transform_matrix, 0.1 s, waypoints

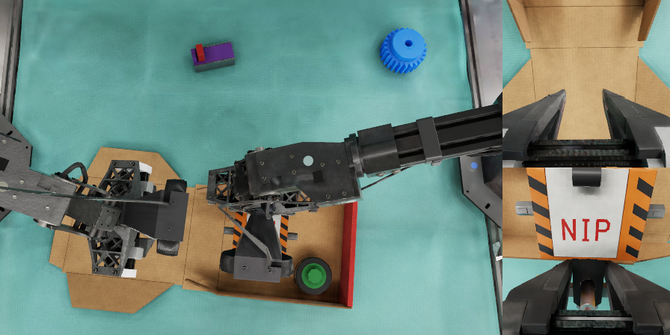R -57 -23 105, 2 -4 -100, 9 100 -4, 28. L -99 146 112, -4 -31 -95, -99 11 1, 36. Camera -160 13 786, 22 -2 -98, -1 -100 2
right matrix: -0.996 0.088 0.017 -0.057 0.087 0.995 -0.044 -0.023 -0.021 -0.042 -0.999 0.105; gripper: 0.028
left matrix: -0.097 -0.994 -0.042 -0.099 -0.944 0.105 -0.311 0.146 0.314 0.009 -0.949 0.112; gripper: 0.036

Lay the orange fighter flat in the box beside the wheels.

right matrix: -0.995 0.094 0.012 -0.082 0.094 0.996 -0.011 -0.021 -0.013 -0.010 -1.000 0.106; gripper: 0.000
left matrix: -0.097 -0.994 -0.042 -0.099 -0.945 0.105 -0.310 0.145 0.312 0.009 -0.950 0.112
